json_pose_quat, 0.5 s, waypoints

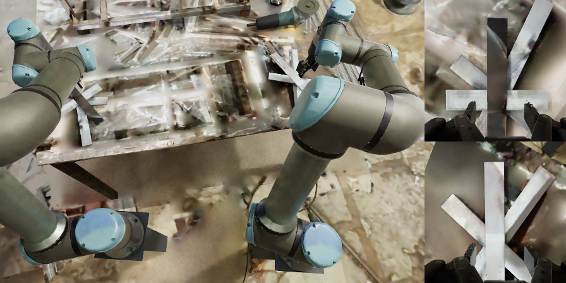R 663 -350 108, 2 1 -100, -58 81 -1, 64. L 514 577 102, -1 1 -100, -73 69 1, 65. Camera -47 -3 1017, 38 2 -92, 6 -100 1
{"right": {"position": [0.663, -0.350, 0.108], "rotation": [0.013, -0.307, 0.952, 0.001], "gripper": 0.064}, "left": {"position": [0.514, 0.577, 0.102], "rotation": [0.002, 0.396, -0.918, -0.004], "gripper": 0.065}}

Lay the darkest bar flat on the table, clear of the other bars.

{"right": {"position": [0.667, -0.350, 0.092], "rotation": [0.000, -0.320, 0.947, 0.001]}, "left": {"position": [0.515, 0.577, 0.101], "rotation": [0.002, 0.398, -0.917, -0.003], "gripper": 0.064}}
